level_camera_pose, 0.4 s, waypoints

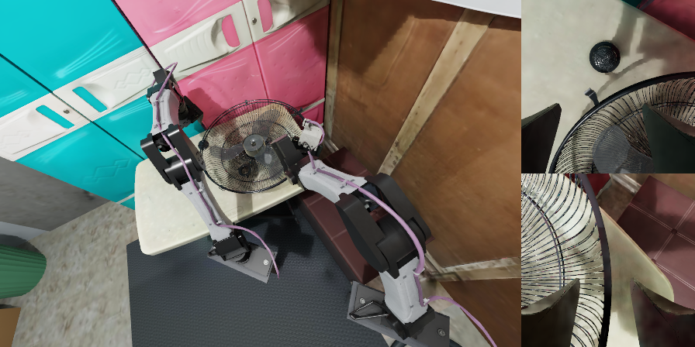R 15 665 417, 27 58 77, 89 16 -44, 49. L -422 579 564, -37 86 36, 70 0 72, 79. Camera 730, -19 86 47, 98 22 0
R504666354527558577589516456049 L395645391463586536570500572079

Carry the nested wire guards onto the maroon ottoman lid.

R504667354528558577589515456007 L395645391463586536570500572080
